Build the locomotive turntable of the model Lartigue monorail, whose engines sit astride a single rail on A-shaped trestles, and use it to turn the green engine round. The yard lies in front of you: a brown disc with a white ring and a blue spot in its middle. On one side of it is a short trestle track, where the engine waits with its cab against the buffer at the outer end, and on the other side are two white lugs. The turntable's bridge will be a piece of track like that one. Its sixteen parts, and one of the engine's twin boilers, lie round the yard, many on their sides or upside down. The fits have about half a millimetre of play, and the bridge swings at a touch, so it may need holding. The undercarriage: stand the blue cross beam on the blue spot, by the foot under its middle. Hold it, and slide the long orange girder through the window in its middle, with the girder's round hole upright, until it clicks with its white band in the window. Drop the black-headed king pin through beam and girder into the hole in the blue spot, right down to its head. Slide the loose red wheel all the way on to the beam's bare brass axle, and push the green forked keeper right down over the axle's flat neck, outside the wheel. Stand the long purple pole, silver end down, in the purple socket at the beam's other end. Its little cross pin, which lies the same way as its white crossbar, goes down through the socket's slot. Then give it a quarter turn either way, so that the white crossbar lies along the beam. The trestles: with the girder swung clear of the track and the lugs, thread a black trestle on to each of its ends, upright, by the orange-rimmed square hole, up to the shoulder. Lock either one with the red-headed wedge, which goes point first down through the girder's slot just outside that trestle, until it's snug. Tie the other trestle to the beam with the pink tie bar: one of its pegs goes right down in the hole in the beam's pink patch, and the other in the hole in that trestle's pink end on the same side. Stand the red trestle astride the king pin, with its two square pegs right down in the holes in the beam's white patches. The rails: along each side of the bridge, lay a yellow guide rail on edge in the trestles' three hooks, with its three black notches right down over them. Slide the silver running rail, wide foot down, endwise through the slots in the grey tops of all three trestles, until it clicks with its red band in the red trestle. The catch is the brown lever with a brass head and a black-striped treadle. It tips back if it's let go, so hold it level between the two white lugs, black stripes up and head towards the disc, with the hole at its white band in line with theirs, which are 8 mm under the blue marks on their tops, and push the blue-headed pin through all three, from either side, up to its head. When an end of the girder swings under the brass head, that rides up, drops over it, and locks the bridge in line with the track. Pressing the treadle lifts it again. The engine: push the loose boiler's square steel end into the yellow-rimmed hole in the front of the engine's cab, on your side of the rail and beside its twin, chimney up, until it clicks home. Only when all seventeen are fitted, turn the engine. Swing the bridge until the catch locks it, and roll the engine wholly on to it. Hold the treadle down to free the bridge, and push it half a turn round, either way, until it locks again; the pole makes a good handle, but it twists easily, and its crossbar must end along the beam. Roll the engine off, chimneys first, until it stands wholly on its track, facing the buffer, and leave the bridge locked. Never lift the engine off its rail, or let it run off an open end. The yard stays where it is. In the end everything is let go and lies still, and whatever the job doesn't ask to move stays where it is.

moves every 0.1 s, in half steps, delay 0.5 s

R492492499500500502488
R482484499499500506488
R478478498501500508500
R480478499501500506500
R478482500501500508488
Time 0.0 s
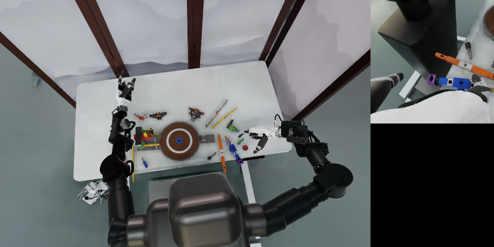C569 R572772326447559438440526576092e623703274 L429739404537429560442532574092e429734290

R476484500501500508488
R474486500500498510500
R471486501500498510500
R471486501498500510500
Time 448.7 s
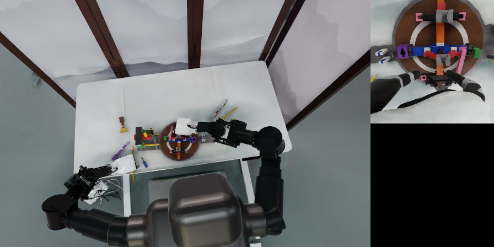C569 R494780343498600502400498505035e577705309 L426807306500600501599499510022e388717249

L502510500
L500518500
L500522498
L500522498498500502500
L502516498498500502491
L502510500500500502491
L500506500500500500493
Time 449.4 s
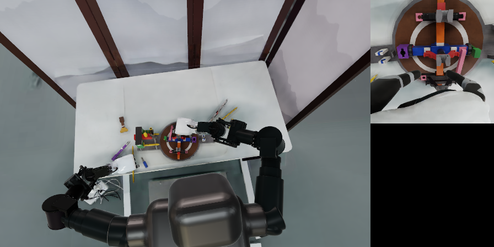C569 R494780343498600502400498505035e577705309 L426808307501600501599499511022e388718249

L500506498e502496512
L500506498498500500495e502494511
L499500504
hold
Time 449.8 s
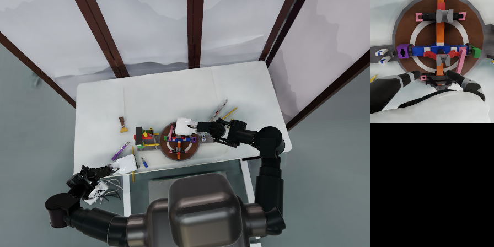C569 R494780343498600502400498505035e577705309 L427811307500600501599500510015e388720251

hold
L498504498
L498498498
L500492500
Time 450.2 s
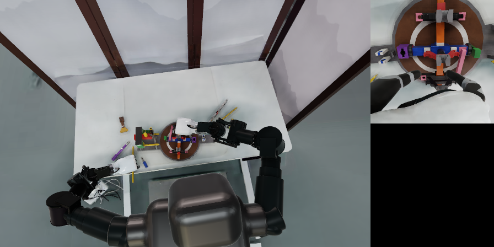C569 R494780343498600502400498505035e577705309 L427812307500600501599500511005e389719252

L500486500
L500480502
L500486502
L499494504
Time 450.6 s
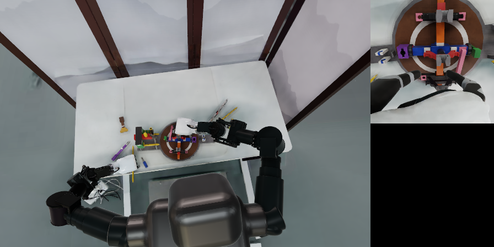C569 R494780343498600502400498505035e577705309 L427811307500600501599500510005e389719252

hold
L500498502
hold
hold
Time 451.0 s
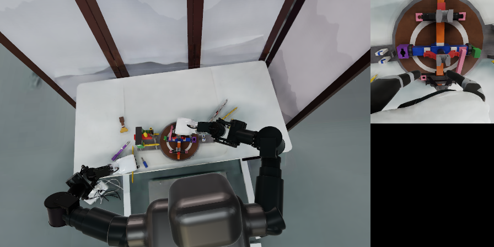C569 R494780343498600502400498505035e578705309 L427809306500600500599500510005e388718251

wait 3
R509498506499506504500 L498486502
R519496509497512506500 L498474502
R525498510495514507500 L496470501
R521500507495512505500 L496476499
R523500508497510506500 L496476501502500502500
R523498508497508504500 L495472503
R527498510497510504500 L495470505502502502500
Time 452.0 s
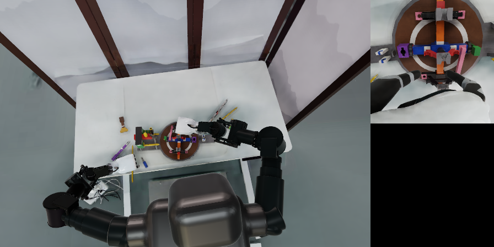C569 R495779344497600502400497508035e579705309 L427807307500600500599500511005e388716251

R525498510499510504500 L495470505
R527500510497508504500 L495470505502500502500
R525498510497508504500 L495470505
R524498512497508504500 L495470503502500502500
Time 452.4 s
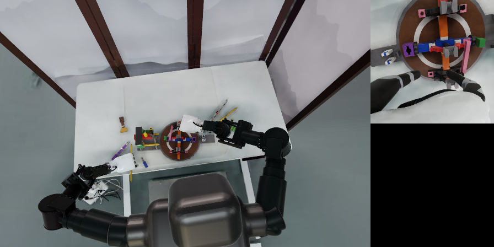C569 R499778346493600500401493515035e583705308 L426802307500600501599500511005e387712249

R525498510497508504500 L497470506504502503500
R525498508499508504500 L499470506e500474500
R525498508499508504500 L501470506e500474500
R525498510497508504500 L501464516506500501500
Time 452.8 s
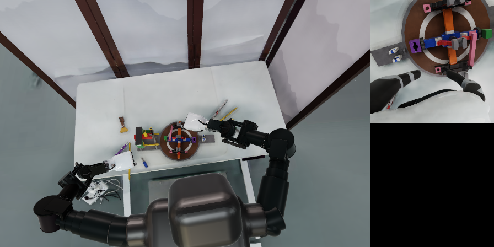C569 R504778348491600499403491521035e587705307 L426796308498600501599501510005e386708247

R525498510497508504500 L500468510504500503500
R525498510497508504500 L499472506
R523498510497508504500 L501470506504502503500
R519500507 L499476504
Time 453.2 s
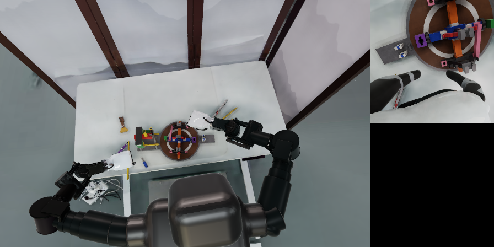C569 R509777350488599499404489527036e591705305 L425790308497600502600502510005e386704246

R515500505500506502500 L503478507
R515500505500508502500 L506476511
R515500505499508504500 L508474513504500501500
R517500507499508504500 L506474513
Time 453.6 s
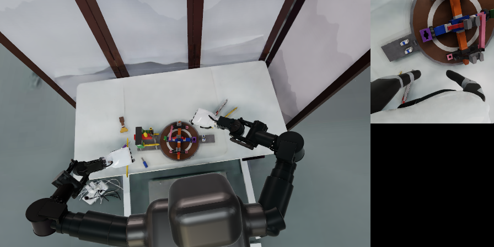C569 R513776353486599499406487532036e594705304 L426784310496600504599503510005e386701245

R517500505498510502500 L506474511
R515500505498510502500 L508474511502502500500
R515500505500508502500 L508474511e503484505
R513500504500506502500 L507480509502502502500e503484505
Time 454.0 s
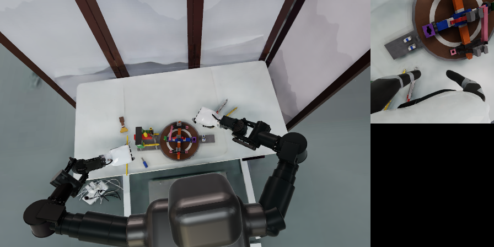C569 R516775354484599499408485537036e597705302 L427779312495600505599504509005e386699244

R506502501 L511474522506502501500
L513478520
L515482519502500498500
L517482519
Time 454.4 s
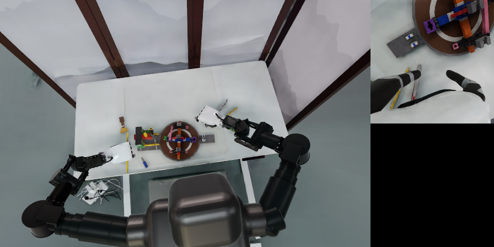C569 R519774355483598500411484542036e599705301 L428775314495600506599504509005e386698244

L517482517504500499500
L519482517
L517482517
L514484514e504488515
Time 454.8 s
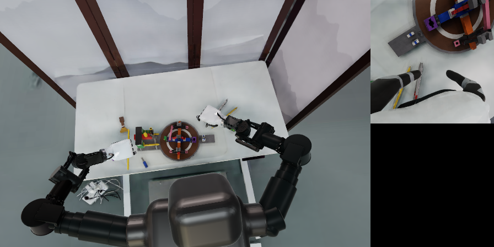C569 R521774356482598500412484544036e599705301 L430770317495600508600504509005e386697245

L516490515e505488517
L522482524504502499500
L525486520
L523490518502502498500
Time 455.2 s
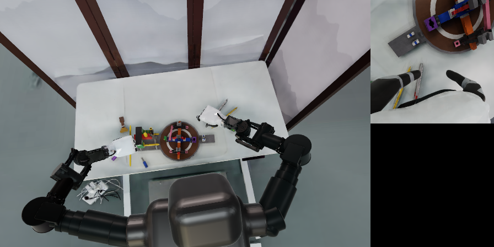C569 R521775356482598500412484544036e600705301 L433767320495599510599504509005e387696247

L523490520
L521490520
L523490520503500496500
L520492515
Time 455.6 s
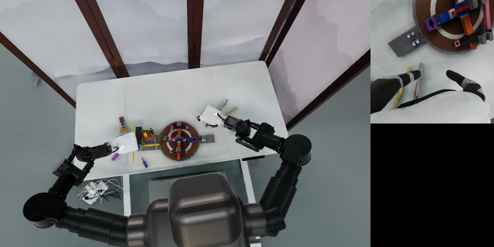C569 R521775356482598500412484544036e600705301 L437764323496599510600503509005e387695251

L518496513e509488522
L522496514e510486526
L529488521502504498500
L530494517
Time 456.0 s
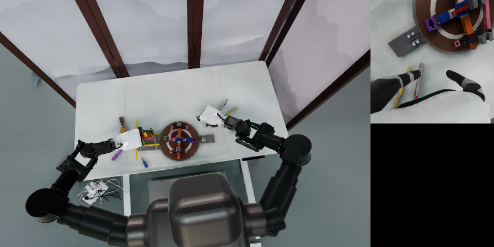C569 R521775356482598500412484544036e600705301 L441762327497599511600502508005e388695254

L526500514
L528498515500500498500
L528498515
L522500512
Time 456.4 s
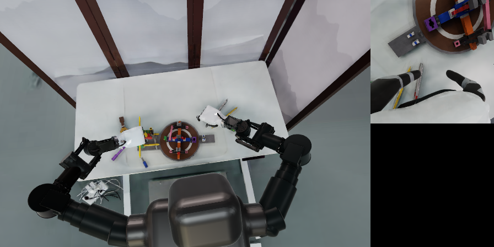C569 R521775356482598500412484544036e600705301 L445762330499599511600500508005e390694258

L522502512498502498500
L524504512
L529504511e516492527
L529504511e516490527
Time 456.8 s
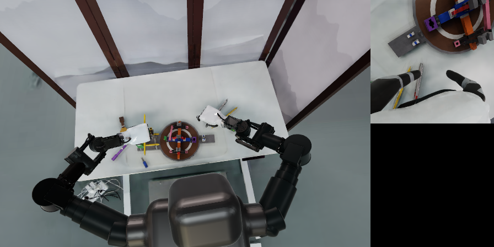C569 R521775356482598500412484544036e600705301 L451761332500599511600499508005e391695262

L530498513500504498500
L531504511
L529508511
L523506508
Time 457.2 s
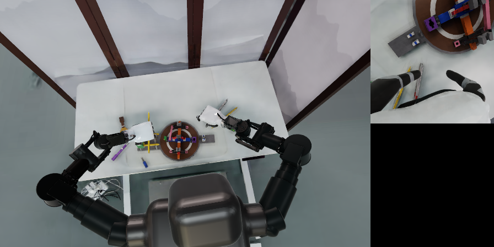C569 R521775356482598500412484544036e600705301 L455762335501600510600498507005e393695266

L523506508498500498500
L525510508
L527514506498502500500
L528514504
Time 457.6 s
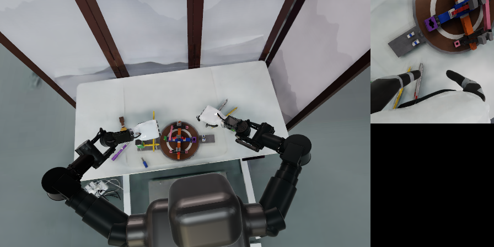C569 R521775356482598500412484544036e600705301 L461763337502600510600498506005e396695271

L528514504496502497500
L528514504
L528514504e519498521
L522512504e517496519
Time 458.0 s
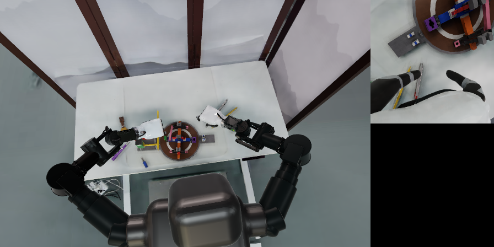C569 R521775356482598500412484544036e600705301 L466764338503600509600497506005e398696274

L523508506500502500500
L524512504
L526518502496502499500
L524520502
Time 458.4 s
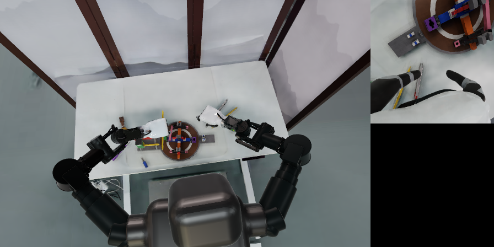C569 R521775356482598500412484544036e600705301 L471767339504600507600496505005e401697278

L524520500
L526520500
L524520500498502500500
L520518501
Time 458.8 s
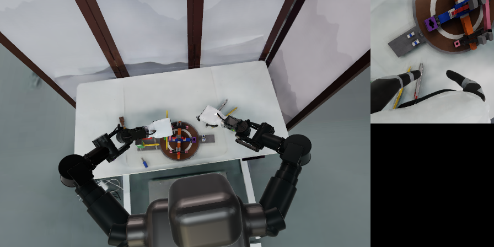C569 R521775356482598500412484544036e600705301 L476768340504600507600495505005e405697282

L518518499498500502500
L521522497496500501500
L523524498
L523524498
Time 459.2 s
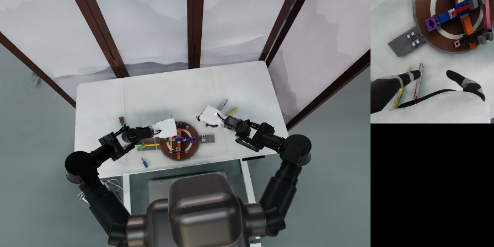C569 R521775356482598500412484544036e600705301 L481772341504600506600495504005e408699285

L521524497498502500500
L521526497
L521526495498502502500
L517520495
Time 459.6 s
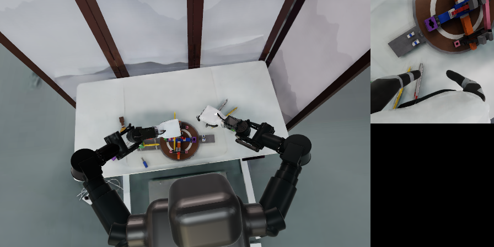C569 R521775356482598500412484544036e600705301 L485775341504600504600496504005e411702288

L513518496
L513522496498502502500
L511524494
L511520494
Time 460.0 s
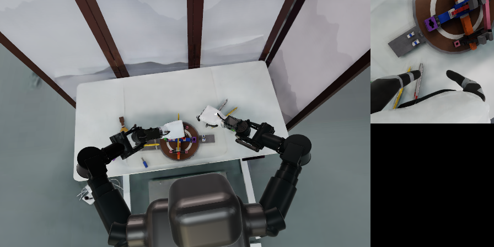C569 R521775356482598500412484544036e600705301 L489779341504600503600496503005e414704290

L509518495
L509516497500502502500
L509516497
L509514495
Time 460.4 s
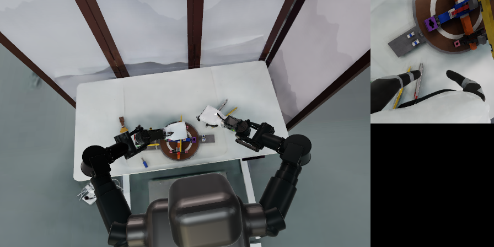C569 R521775356482598500412484544036e600705301 L492782340503600502600497502005e417706292

L507514495
L505512497
L502512498
L500512498
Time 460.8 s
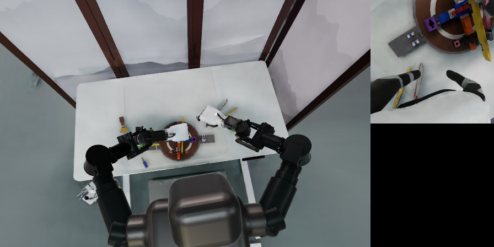C569 R521775356482598500412484544036e600705301 L494785340502600502600497501005e419708293

L500512498
L502512498
L502512498
L500512498498500502500
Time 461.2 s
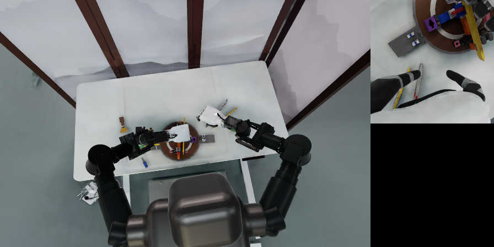C569 R521775356482598500412484544036e600705301 L495787339502600502600498501005e420709293

L500512500
L502510498
L501512496
L501512496
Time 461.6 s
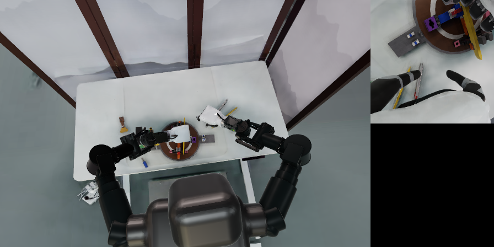C569 R521775356482598500412484544036e600705301 L496789339502600502600498501005e420710293

L500512498
L502508498
L500506500
hold
